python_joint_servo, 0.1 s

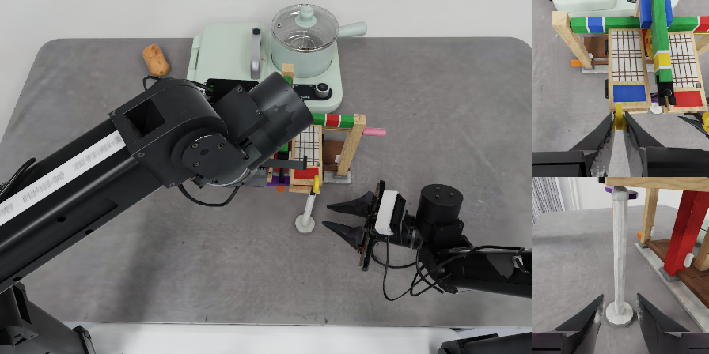R joints 6 87 17 43 -63 -26, 264 -118 78, 31 92 -26, 95 -32 0, 32. L joints -57 98 109 -79 -22 -47, 268 35 259, 49 -6 -87, -8 -100 2, 6. Camera -2 -1 702, 49 1 -87, 1 -100 0
right.servo_j([0.108, 1.525, 0.294, 0.755, -1.098, -0.458])
right.gripper.move(0.032)
left.servo_j([-0.991, 1.713, 1.899, -1.377, -0.384, -0.828])
left.gripper.move(0.006)

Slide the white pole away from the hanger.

right.servo_j([0.108, 1.524, 0.294, 0.755, -1.099, -0.460])
left.gripper.move(0.000)
